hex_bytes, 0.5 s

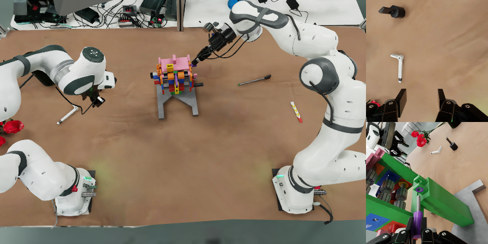R 54 926 708, -75 42 -51, -8 71 70, 15. L -431 942 504, -36 93 0, 79 30 -53, 47. Camera 1172, 0 92 39, 100 0 0

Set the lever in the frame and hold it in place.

7FD7FA7FF800800800FFE6FD5F99F36B283E8C071C
